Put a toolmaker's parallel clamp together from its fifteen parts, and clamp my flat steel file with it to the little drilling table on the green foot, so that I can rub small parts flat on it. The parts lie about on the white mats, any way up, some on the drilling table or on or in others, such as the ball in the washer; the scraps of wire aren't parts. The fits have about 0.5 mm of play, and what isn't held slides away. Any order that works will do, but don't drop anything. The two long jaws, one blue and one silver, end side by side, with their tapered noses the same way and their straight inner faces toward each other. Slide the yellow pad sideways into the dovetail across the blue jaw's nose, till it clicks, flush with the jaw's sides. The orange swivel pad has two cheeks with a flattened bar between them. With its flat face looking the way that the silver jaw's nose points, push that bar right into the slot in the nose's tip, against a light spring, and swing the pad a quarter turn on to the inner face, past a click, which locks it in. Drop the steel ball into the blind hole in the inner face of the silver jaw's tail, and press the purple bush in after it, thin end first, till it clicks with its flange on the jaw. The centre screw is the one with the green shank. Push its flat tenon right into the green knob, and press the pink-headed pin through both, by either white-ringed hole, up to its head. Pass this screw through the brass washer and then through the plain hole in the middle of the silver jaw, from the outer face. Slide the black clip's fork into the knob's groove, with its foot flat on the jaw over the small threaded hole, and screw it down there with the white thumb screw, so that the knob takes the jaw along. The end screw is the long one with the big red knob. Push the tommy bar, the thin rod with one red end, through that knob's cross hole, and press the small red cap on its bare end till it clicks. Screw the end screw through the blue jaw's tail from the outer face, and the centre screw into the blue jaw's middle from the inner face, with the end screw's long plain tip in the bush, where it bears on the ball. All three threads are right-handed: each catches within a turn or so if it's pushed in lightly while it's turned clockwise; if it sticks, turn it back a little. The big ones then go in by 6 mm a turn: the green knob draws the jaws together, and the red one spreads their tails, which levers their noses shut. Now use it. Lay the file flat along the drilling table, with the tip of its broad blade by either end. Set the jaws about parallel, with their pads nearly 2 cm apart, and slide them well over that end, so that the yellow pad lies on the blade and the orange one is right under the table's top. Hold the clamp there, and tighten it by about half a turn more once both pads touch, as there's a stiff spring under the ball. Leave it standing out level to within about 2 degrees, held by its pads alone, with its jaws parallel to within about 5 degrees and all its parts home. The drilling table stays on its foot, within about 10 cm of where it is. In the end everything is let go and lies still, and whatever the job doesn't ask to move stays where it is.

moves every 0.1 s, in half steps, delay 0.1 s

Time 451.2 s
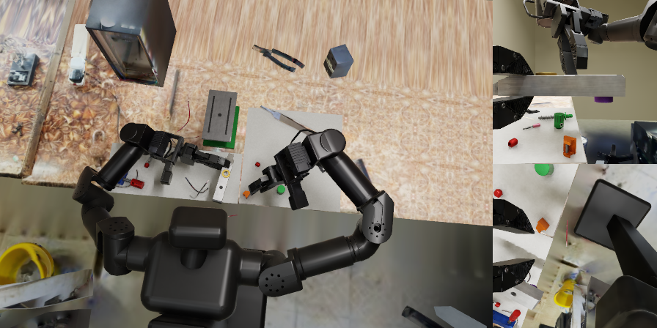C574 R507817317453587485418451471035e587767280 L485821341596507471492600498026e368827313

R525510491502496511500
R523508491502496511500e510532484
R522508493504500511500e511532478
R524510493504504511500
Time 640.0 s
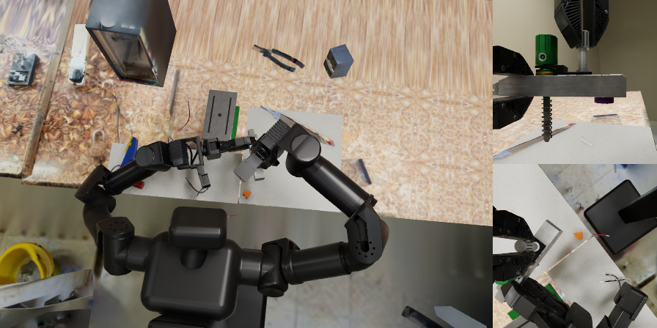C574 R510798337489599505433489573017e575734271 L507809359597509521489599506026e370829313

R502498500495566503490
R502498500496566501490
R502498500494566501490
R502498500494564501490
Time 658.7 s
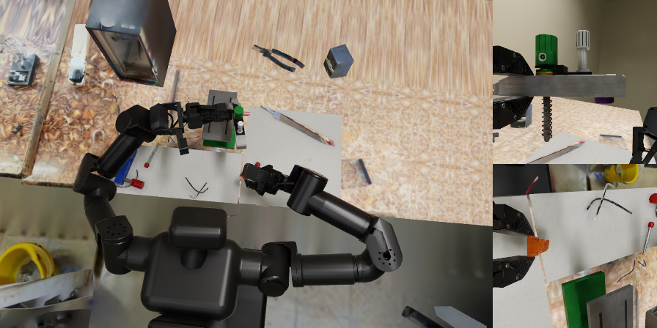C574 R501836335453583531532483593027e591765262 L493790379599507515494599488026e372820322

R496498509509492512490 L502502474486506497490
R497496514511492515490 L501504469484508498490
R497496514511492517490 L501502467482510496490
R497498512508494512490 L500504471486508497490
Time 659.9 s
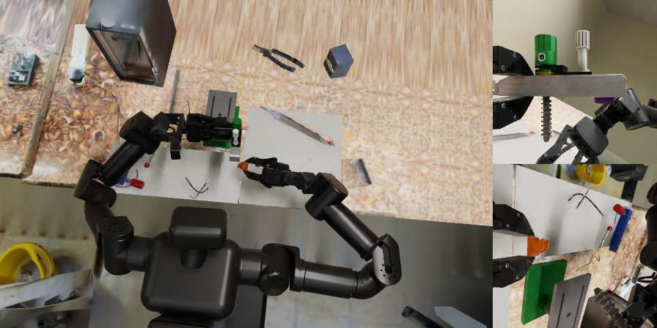C574 R499831344427557537519466592027e594783249 L494791363600501497497589455026e371825317

R503502513508494510490 L500510473486508499490
R501500515509490512490 L499514469484510496490
R502500517511490513490 L499518467482510496490
R505504515508494510490 L499516469484508498490
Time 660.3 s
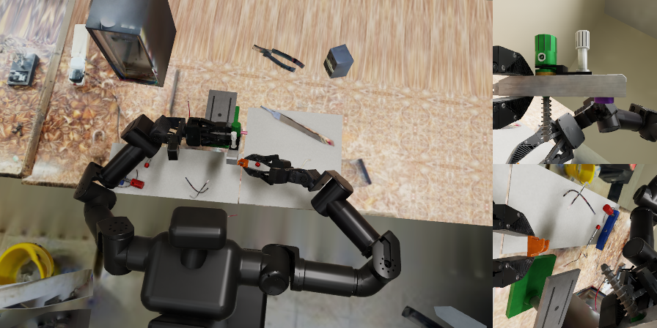C574 R499829347419547536517460590027e594783251 L494792358600498491497584445026e370827315

R503504515508494510490 L499516469486508499490
R500500516509492512490 L497516469484510498490
R501504515510490510490 L497518467482512496490
R501506513508492510490 L498516471484510496490e504518482
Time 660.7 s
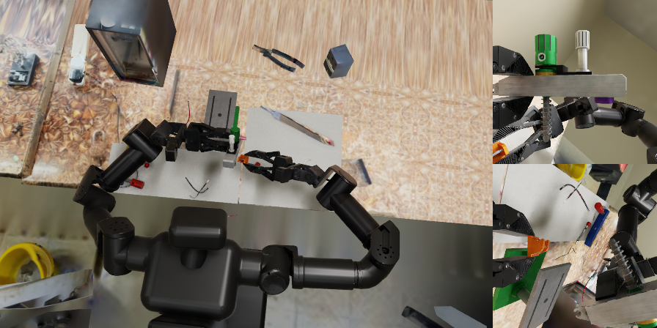C574 R498828350413537534515454588027e594779258 L493794353599495486495577436026e369829312

R501506513508494508490 L500516473486508497490
R501506513506494508490 L500512475488506497490
R502504511506494508490 L497512477488508497490
R502502511506494508490 L497512479490508498490
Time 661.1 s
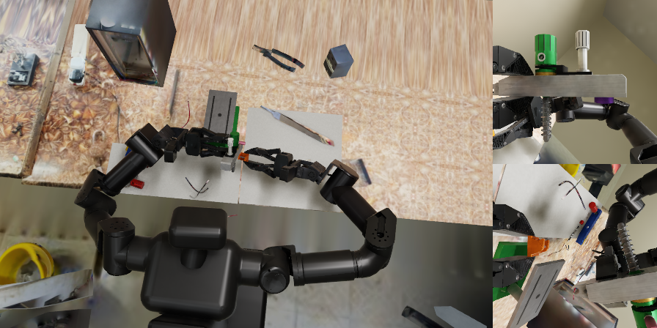C574 R498827352409529531514450585027e592777266 L493796349598491482493570429026e369831310

R502502509506494508490 L499512479490506498490
R500502510505496505490 L499510479492506498490
R501504506 L500508484494504499490
R498498502502498502490 L499510485496504499490
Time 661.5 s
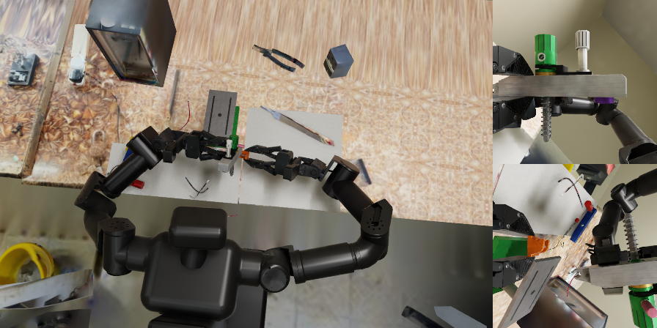C574 R498827354407523529513447584027e591777272 L492798347597489479492566425026e369832308

R498492500503498503490 L499510485494504499490
R498492502 L498510483494506499490
R498494502503498503490 L497508485494504499490
R498492500 L499508487496504499490
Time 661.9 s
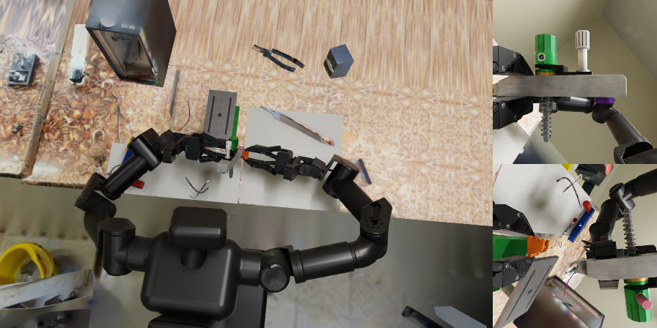C574 R498826354406521528513446583027e591777273 L492799345597487478491563423026e369833307

R498496500 L499508485496504499490
R498494500502498502490 L499508485496504499490
R498490500 L499508485494504499490
R498494500503500503490 L497506485496506499490
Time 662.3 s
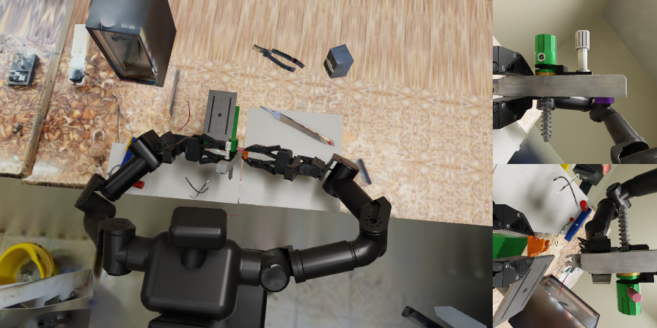C574 R497824354406520527512445582027e590777274 L492800344596486477490561421026e369834306

R496494499 L497508485496506499490
R498492500502498502490 L499508487497504497490
R498492500 L499508485494504499490
R498494500502498502490 L499508485494504499490
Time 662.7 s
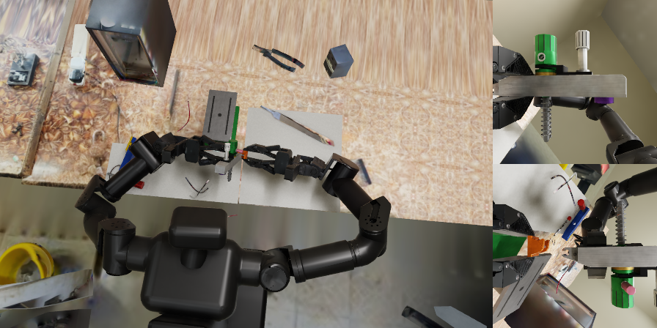C574 R497823354405518527513444582027e590777275 L491801342596485475488558420026e369834306

R498496500 L501506488
L500504490
L500502492
L500502492
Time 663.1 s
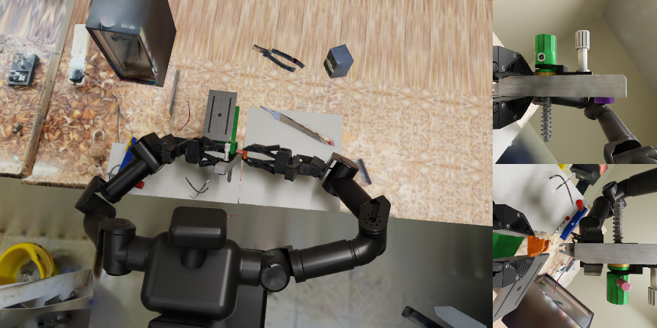C574 R496822353405517526512443581027e590777275 L491802342595484475488557419026e369835305

L500502492
L500502492
L500500492
L499500494
L499500496
hold
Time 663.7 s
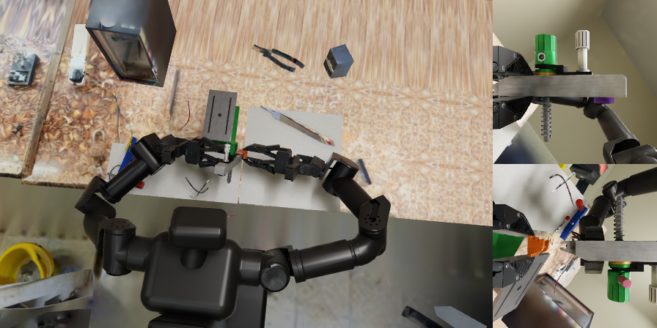C574 R496822353405517526512443581027e590777275 L491802341595484474488557419026e368835305

hold
R498498498
R499494496
R497492493
R499494494
R499496494
R499496494498498500490
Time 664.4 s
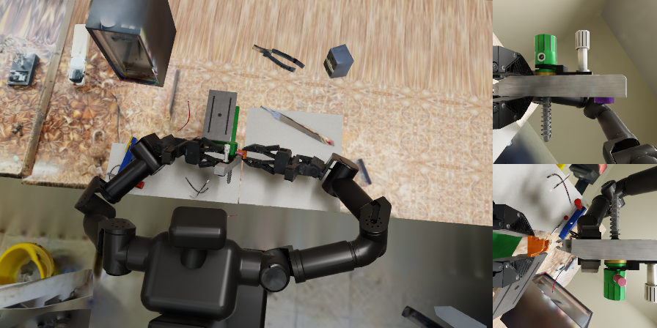C574 R496821353405517526513443581027e590777274 L491802341595484474487557419026e368835305

R498496491
R499498496
R499496494
R499496494
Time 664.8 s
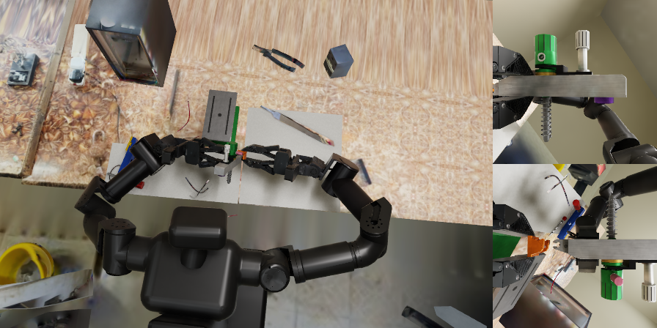C574 R495820352405517526512444582027e591777273 L491802341595484474487557419026e368835305

R497494493
R499496496
hold
hold
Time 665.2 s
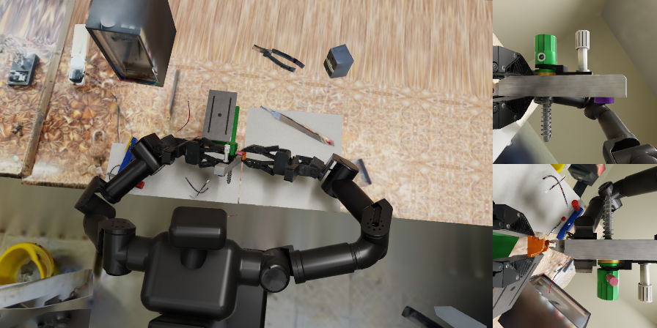C574 R495819351405517525512444582027e591777272 L491802341595484474487557419026e368835305

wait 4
R498500498
R497500495498500500490
R499500496
hold
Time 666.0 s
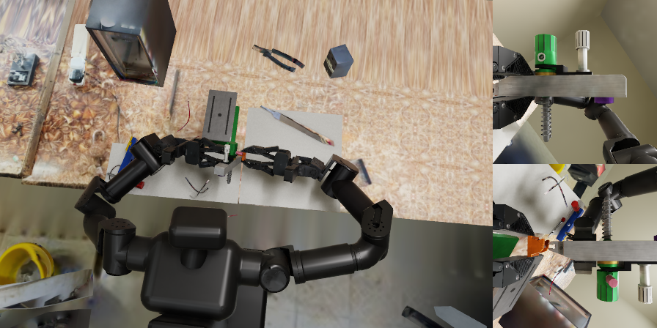C574 R495819351405517525512444582027e591777272 L491802341595484474487557419026e368835305

hold
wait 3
R498498498
R498494498
R497494495
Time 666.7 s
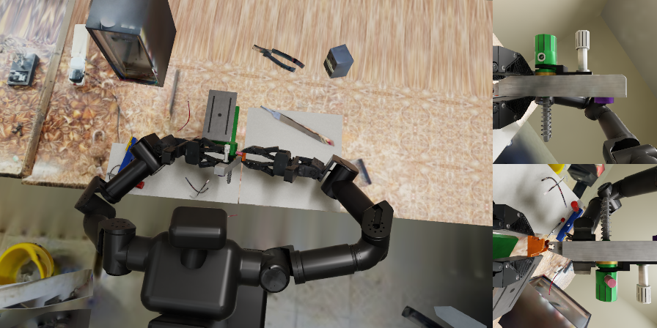C574 R495819350405517525512445582027e591777271 L491802341595484474487557419026e368835305

R497494495
R497494495
R498494498
R498494498
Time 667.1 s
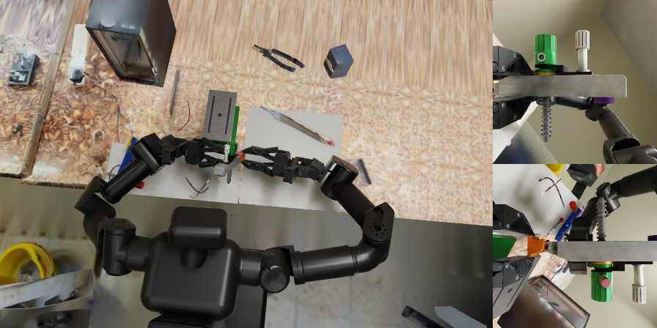C574 R494818350405517525512445582027e592777270 L491802341595484474487557419026e368835305

R498494498
R497494495
R497494495
R497494495
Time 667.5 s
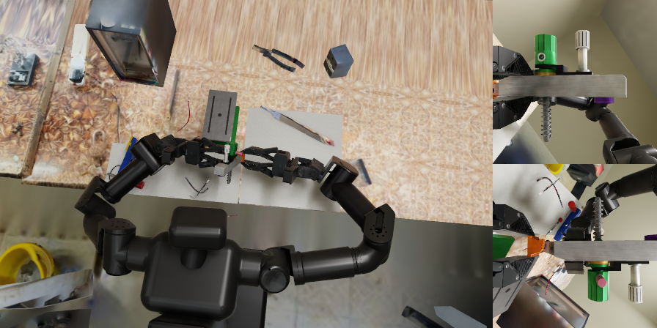C574 R494817349405517525512445582027e592777268 L491802341595484474487557419026e368835305

R497494495
R497494495
R497494495
R498496498
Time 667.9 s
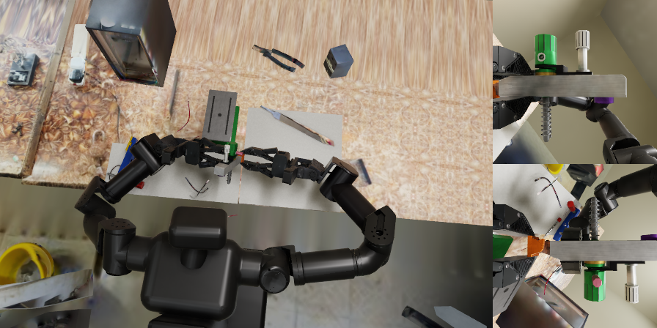C574 R494816348405518526512445582027e592777267 L491802341595484474487557419026e368835305

R498496498
R498496498
R498496498
hold
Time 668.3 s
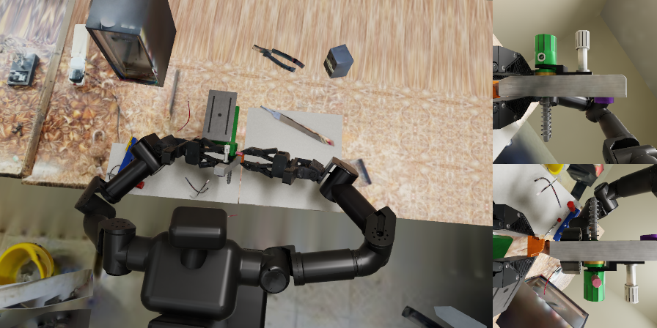C574 R494815348405518526512445582027e592777266 L491802340595484474487557419026e368835305

hold
R498498498484504507490
R497500495469506511490
R497502493465508510490
R498502491467508511490
R498498491467508511490
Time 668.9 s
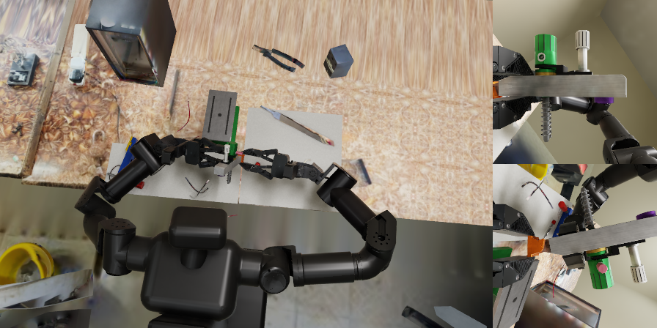C574 R493816347405517526519465592028e593778263 L491802341595484474487557419026e368835305

R498498491465508510490
R497498493465508510490
R497498493466508513490
R497496493467508511490
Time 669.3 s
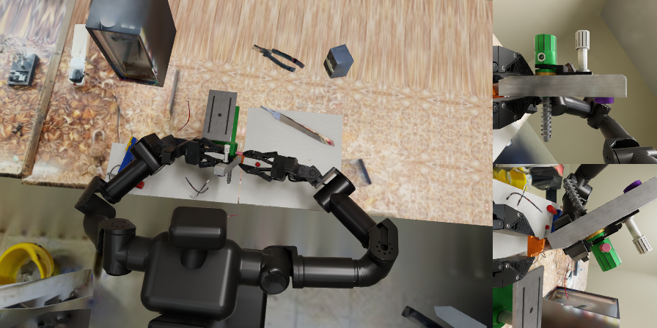C574 R493816345405516528527492596028e594780258 L491801341595484474487557419026e368835305

R498496491465508510490
R497494493467508511490
R497494493467508511490
R497494493467508511490
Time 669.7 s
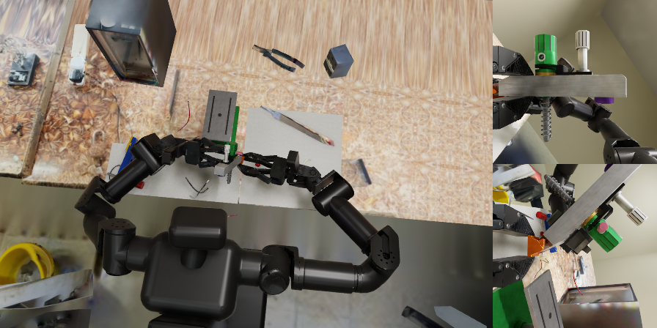C574 R492817344406516529532520593028e594782253 L491802341595484474487557419026e368835305

R497492495467508511490
R497492495467508511490
R499492496467508509490
R499492496467508511490
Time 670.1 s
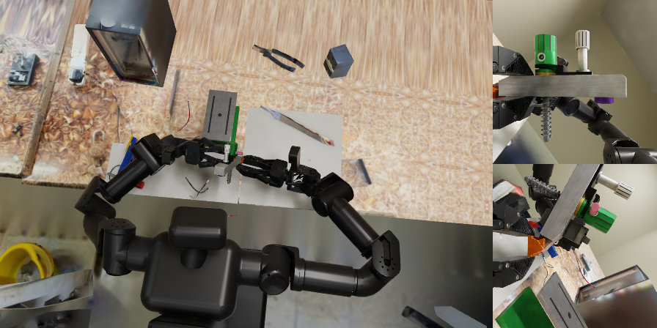C574 R492816342406516531535546582027e594784250 L491802341595484474487557419026e368835305

R499492496467508511490
R498492498467508511490
R498492498467508509490
R500492498467508509490
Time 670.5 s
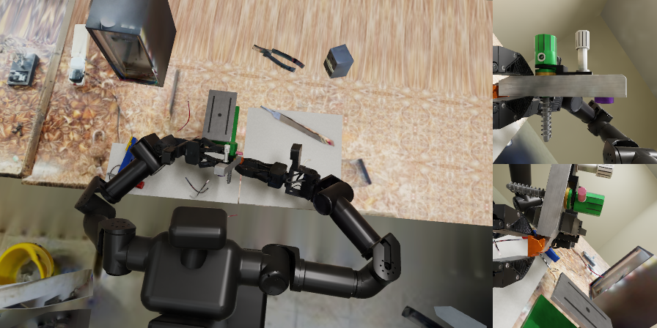C574 R491815341407516532534569564027e594784249 L491802341595484474487557419026e368835305

R500492498467506511490
R500494500480504506490
hold
hold
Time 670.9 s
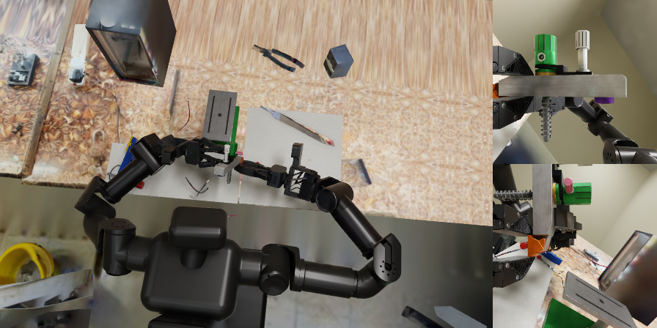C574 R491814340407517532532581549027e594784249 L491802341595484474487557419026e368835305

hold
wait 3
R502498502502500500514
R502498502502500500507
R502500502500500500505
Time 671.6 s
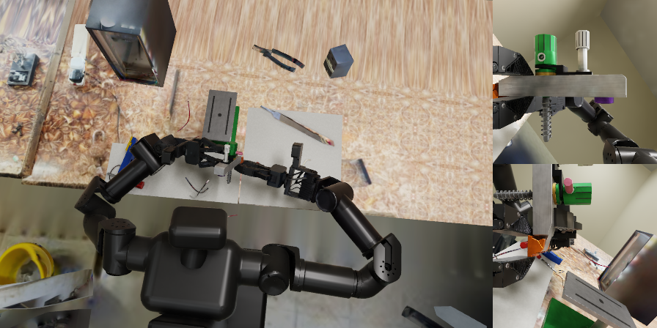C574 R491814341407517533533581550031e594784249 L491802341595484474487557419026e368835305

R498502498
R498502498
R498502498
R498502498
R498502498
R498502498
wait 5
R510500494
R521498490
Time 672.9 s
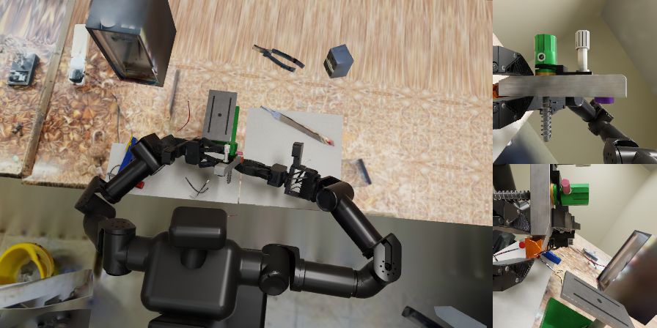C574 R491814341407518532533581549034e594784249 L491802341595484474487557419026e368835305

R530494493
R532494495
R532494495
R532496495
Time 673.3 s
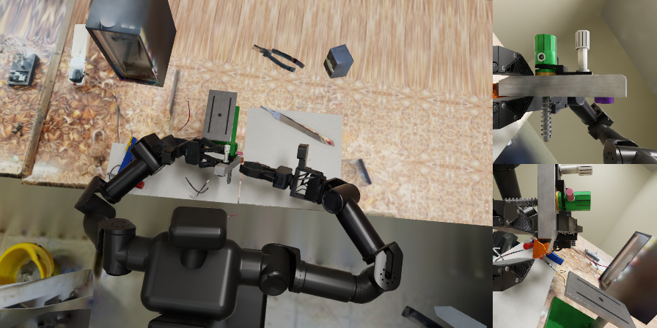C574 R496812338407518532532581549034e593787245 L491802341595484474487557419026e368835305

R534498495
R525498498
R516498504506498493500 L488500497505500503490
R510500502509496488500 L477500495513498507490
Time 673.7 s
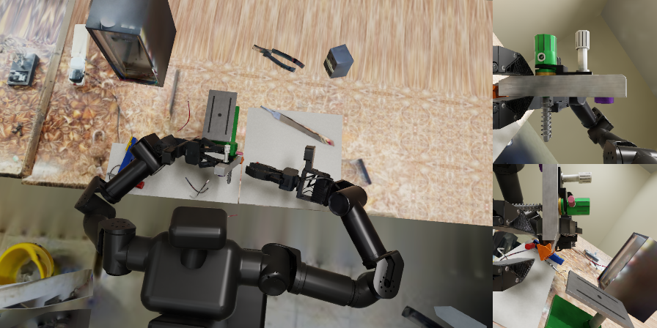C574 R500811337407518532532580550034e593790242 L491802341595485474487557419026e368834305

R508498502509494486500 L471498493516498510490
R508500502509494486500 L469498493516498510490
R505500503509496490500 L477498495513500507490
R505498503509496488500 L479500495515500507490
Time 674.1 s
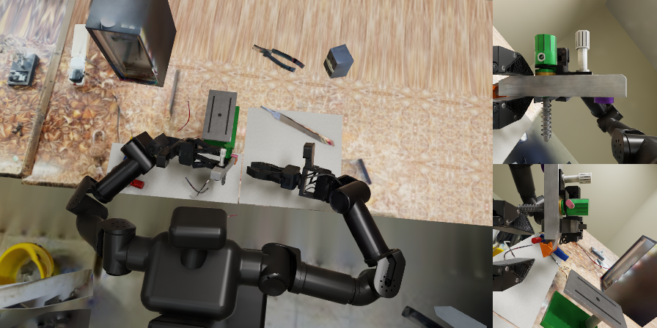C574 R501811337407524529537574557034e593788243 L486803340596493474484563424026e362830304

R506498501512494484500 L475504494520498511490
R506496501514492483500 L471506493524496514490
R504498501509494488500 L481502496515498507490
R504498501509494486500 L482504498517498508490
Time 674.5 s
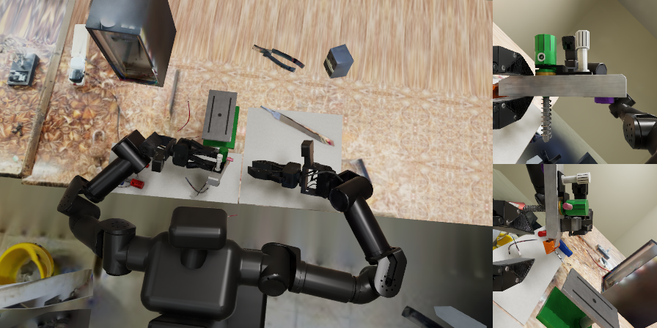C574 R502810337409531527541565564034e593786245 L481804339597503476480571432026e357826303

R506498501513490480500 L478510499522496511490
R504496501512490482500 L476508499522496511490
R506494501515492481514 L477510501524496512490
R508496502518490477514 L478514505527496515490e483484492
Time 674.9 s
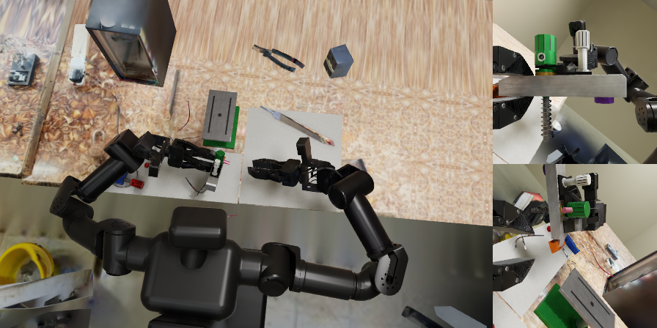C574 R503809337411539524543554572035e594782248 L477807339597514479476578442026e353822302

R504494501512492482511 L483508504521496509490e489492493
R506494501513490480500 L486508507522496509490
R508496502518488473500 L485518511530494513490
R506492501523486472500 L488516516536492512490
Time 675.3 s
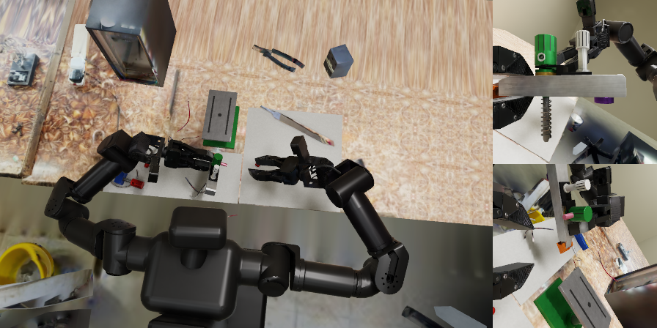C574 R504807337416550522545539580047e594779250 L474810341596526486471585456026e350819300

R506490501521486472500 L492514517537492510490
R508490502521486472500 L500514518535492510490
R508490502521486472500 L506512520535492510490
R506492501520488474500 L512508519533492508490
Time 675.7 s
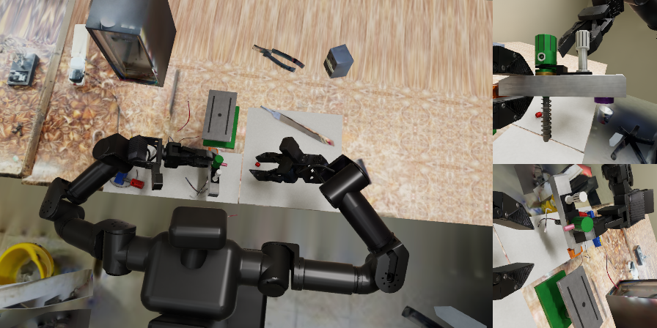C574 R505805337425562522541518589047e593773253 L473814345593536500465591477026e348817300

R506492501520488474500 L516506520533492508490
R504494501512492482500 L513500513522494503490
R504494501512492484500 L518498510518496502490e514518503
R508496502515490481500 L521502515524494503490e519524504
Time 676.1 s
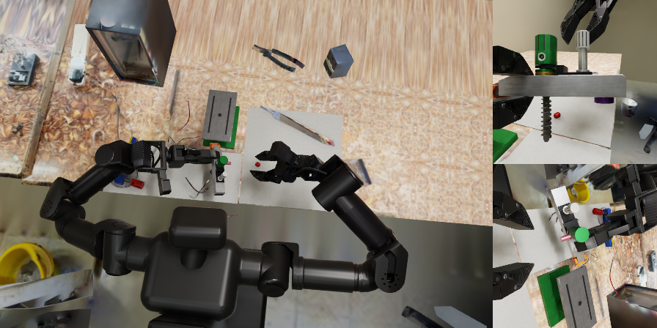C574 R506804337433570525536501593047e593769254 L475816348591540512461592494026e349818300

R506494501514490483500 L524498514522494501490
R503496503512492484500 L524496510520494501490
R503496503512492482500 L528498511520494501490
R506494501512492482500 L531496509521496499490
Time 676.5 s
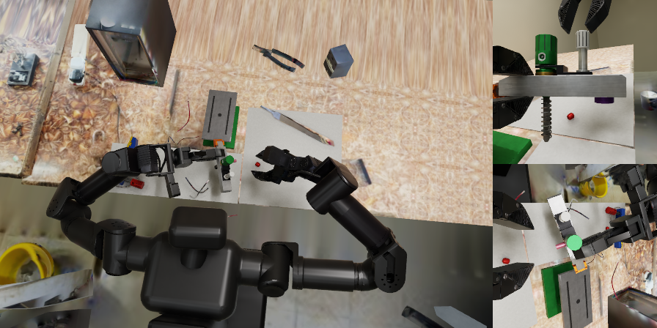C574 R507803337441576527529488595047e592766255 L480817351589539523458591507026e352821301

R506496501509496488500 L523496507515498499490
R503498503509496490500 L521494505515496499490
R505498503509494488500 L525494508516494500490
R504496501509494488500 L528494502515496499490
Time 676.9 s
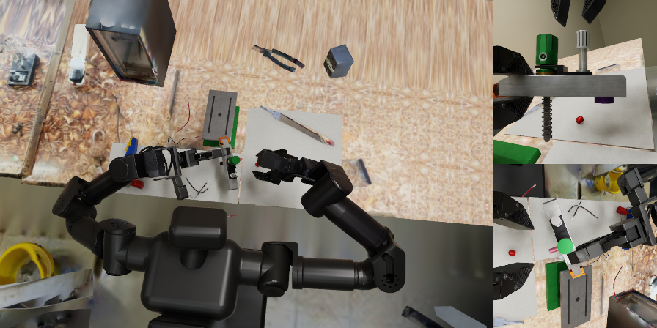C574 R508802337447579530523479595047e592764255 L484818353588537530457589517026e356825302

R503496503509496490500 L526496504513498499490
R503496503509496490500 L521494505513498499490
R503498503506496493500 L514494503507498497490
R502504502 L514492501505498497490
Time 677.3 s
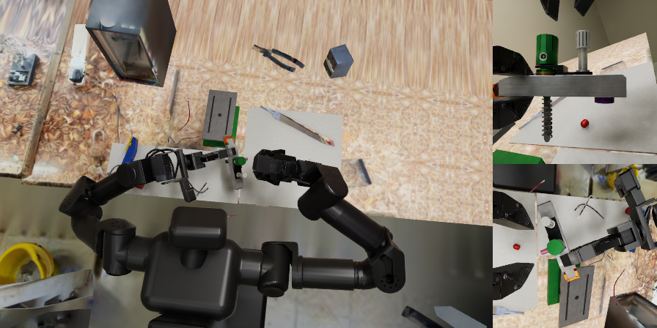C574 R508801337451581533518473595047e592762256 L489818354587534534456587524026e359828303

R499508504503500497500 L516494504506496499490
R499510506 L516496502506498499490
R499510506501500496500 L514492501507498497490
R499508504 L514492503507498497490
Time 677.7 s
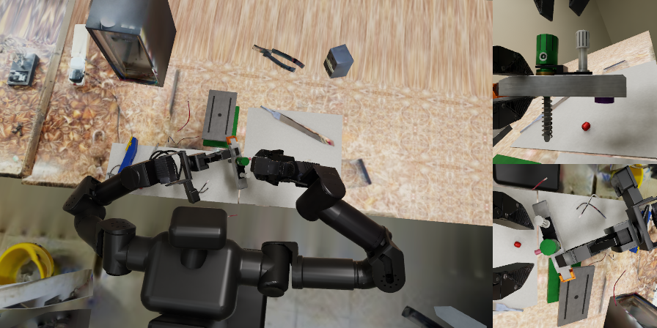C574 R508801337453582534516470594047e591762256 L491818354587533537456586527026e362830304

R499508504500498498500 L512494501
R501508504 L512494501504498499490
R501510504500500498500 L509494504506498499490
R499510504 L510494502
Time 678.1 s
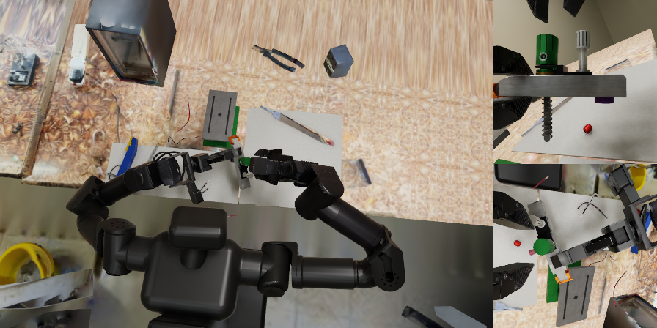C574 R507802338454582534515469594047e591761257 L493818354587532539456585530026e363831304

R500510502500500498500 L510494502505498497490
R502508502 L509494504505498497490
R501508504500500498500 L510494502504498499490
R501508504502500498500 L510494502
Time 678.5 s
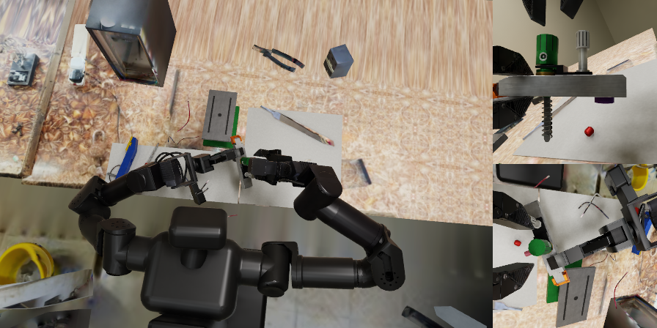C574 R507803338454582534514469594047e591761257 L495818354587530540456584532026e365832304

R501508504 L510494502504498499490
R501508504500500498500 L509494504
R501508506 L509494504505498497490
R501506504500500498500 L507494506
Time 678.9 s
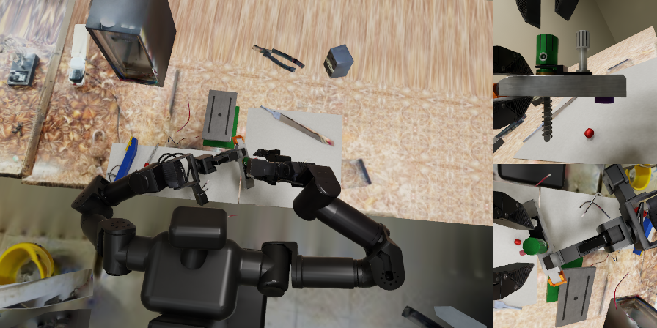C574 R506804338455582535513468594047e591760257 L497818354586529541456583534026e367833305

R501506504 L503496505
R502504502 L501496504
R502504502 L499496504
R503504503 L499496504
R503504503 L499494504
R502504502 L499494504
R502504502 L499494504
R502504502 L499494504
R503504503 L499494504
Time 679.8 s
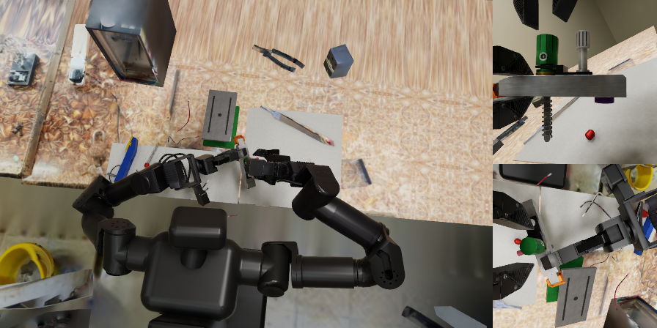C574 R506804339456583535513467594047e591760258 L498818354586529541456583535026e367834305

R503504503 L500496502
R503504503
R502504502
R502504502
hold
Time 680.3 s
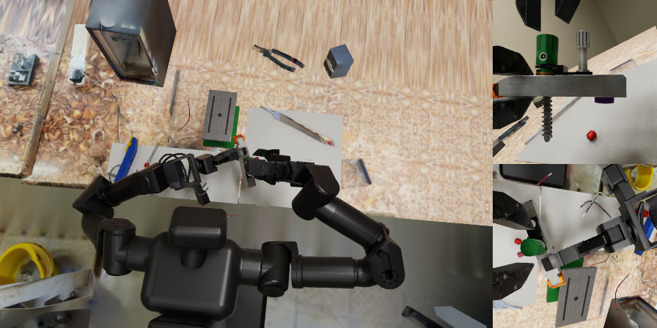C574 R506804339456583535513467594047e591760258 L497817355586528542456583535026e367834305

hold
R499508504500500498491
R499512506500500498491
R497514505500500498493
R497512503
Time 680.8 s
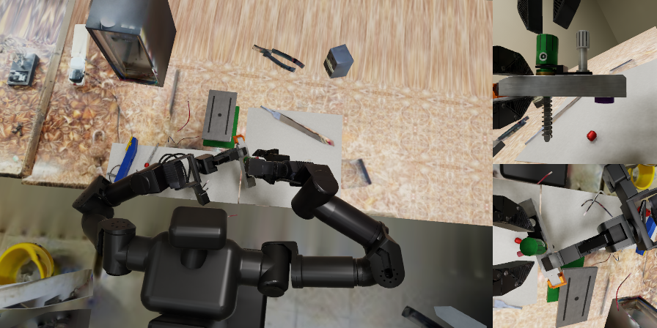C574 R506805340456583535513467593040e590759258 L497817355586528542456583535026e367834305

R496510501
R495510503
R495510503
R497510503
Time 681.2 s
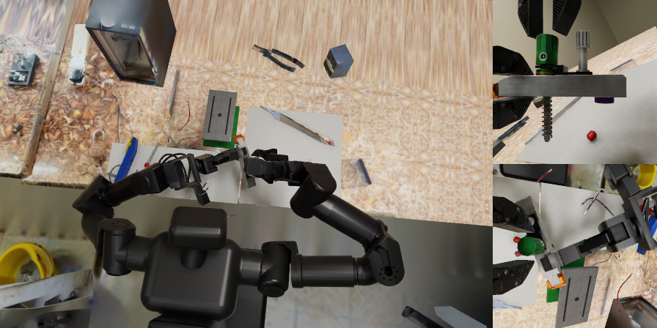C574 R505807340456583536512466593039e590759259 L497817355586528542456583535026e367834305

R497510503
R497510503
R498506502
R498506502
